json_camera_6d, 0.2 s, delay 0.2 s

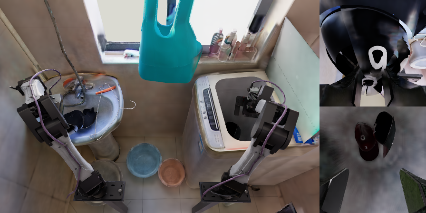R 463 39 1029, 9 -1 100, 99 14 -8, 87. L -483 97 896, 5 65 76, 97 -21 12, 31. Camera 1664, 1 -57 -82
{"right": {"position": [0.463, 0.039, 1.029], "rotation": [0.136, -0.990, -0.020, 0.987, 0.138, -0.084], "gripper": 0.087}, "left": {"position": [-0.483, 0.097, 0.896], "rotation": [-0.231, -0.735, 0.637, 0.972, -0.206, 0.115], "gripper": 0.031}}

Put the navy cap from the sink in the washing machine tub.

{"right": {"position": [0.466, -0.019, 0.954], "rotation": [0.108, -0.988, -0.113, 0.992, 0.115, -0.056], "gripper": 0.087}, "left": {"position": [-0.480, 0.042, 0.827], "rotation": [-0.205, -0.893, 0.401, 0.978, -0.169, 0.125], "gripper": 0.000}}
